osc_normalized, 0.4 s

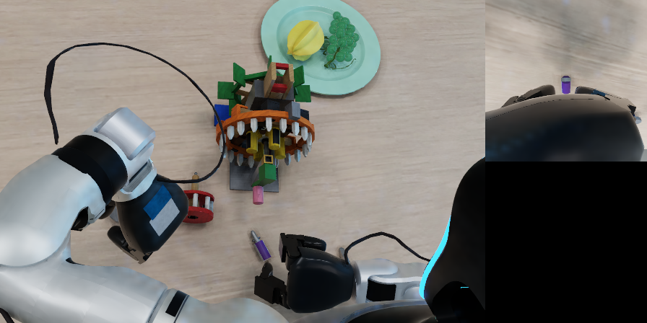R 154 18 42, 45 22 -87, -42 91 1, 24, tips -34 69 133, -34 99 125, -59 42 53. L 195 256 115, 13 62 -77, -70 -49 -52, 14, tips 24 73 117, 24 95 119, 54 44 49. Camera 6 210 728, 41 -20 -89, -6 -98 19

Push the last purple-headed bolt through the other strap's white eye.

[0.060, 0.027, -0.115, 0.003, 0.011, -0.003, 0.53, 0.000, 0.000, 0.000, 0.000, 0.000, 0.000, 0.000, 0.000, 0.000, 0.000, 0.000, 0.000, 0.000, 0.000, 0.000, 0.58, 0.000, 0.000, 0.000, 0.000, 0.000, 0.000, 0.000, 0.000, 0.000]
